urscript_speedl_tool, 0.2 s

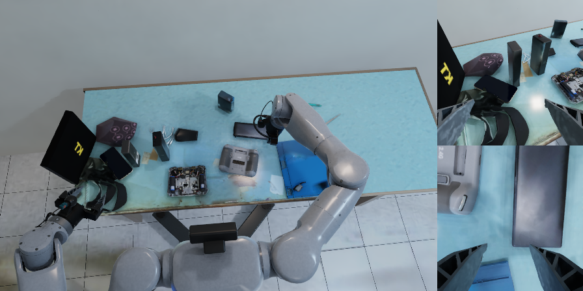R 205 1168 517, -11 99 1, 10 0 100, 48. L -431 1011 240, 23 58 78, 95 3 -31, 83. Camera 1219, 0 93 38, 100 1 0

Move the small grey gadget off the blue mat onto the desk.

speedl(in_tool([-0.170, -0.197, -0.022, -0.01, -0.16, -0.04]), a=5) # right
rq_move(107) # right
speedl(in_tool([0.000, 0.000, 0.000, 0.00, 0.00, 0.00]), a=5) # left
rq_move(0) # left
